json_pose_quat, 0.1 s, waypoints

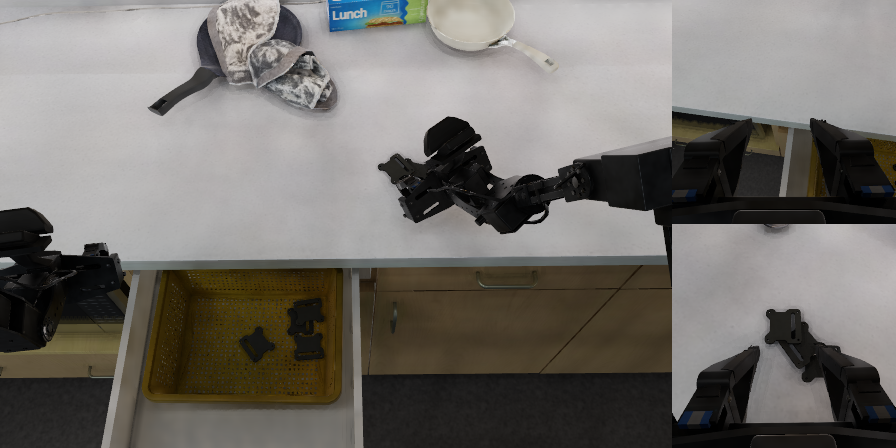R 541 -105 38, 68 39 -62, 57 -82 10, 58. L 370 377 114, 78 11 -61, 13 -99 -1, 58. Camera -15 15 845, 50 1 -87, -1 -100 -2
{"right": {"position": [0.541, -0.105, 0.038], "rotation": [0.085, -0.852, -0.291, -0.427], "gripper": 0.058}, "left": {"position": [0.370, 0.377, 0.114], "rotation": [0.032, -0.897, -0.059, -0.438], "gripper": 0.058}}

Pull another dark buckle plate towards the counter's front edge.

{"right": {"position": [0.541, -0.105, 0.039], "gripper": 0.059}, "left": {"position": [0.369, 0.387, 0.113], "rotation": [0.032, -0.896, -0.068, -0.437], "gripper": 0.059}}
